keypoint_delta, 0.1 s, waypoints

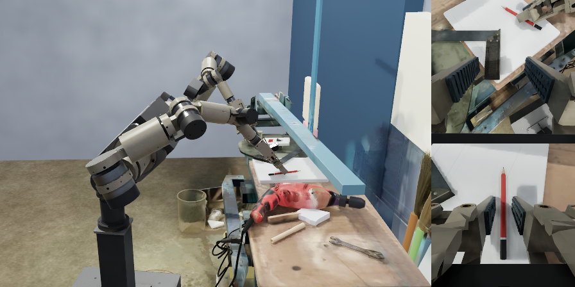R 264 745 1747, 63 75 19, 29 0 -96, 21. L 160 673 1895, 50 79 -36, -59 0 -81, 57. Base. Camera 782, 0 34 94, 100 0 0

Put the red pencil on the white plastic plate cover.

R493474494496500511503500488 L500500500498500496504500503 B500500500
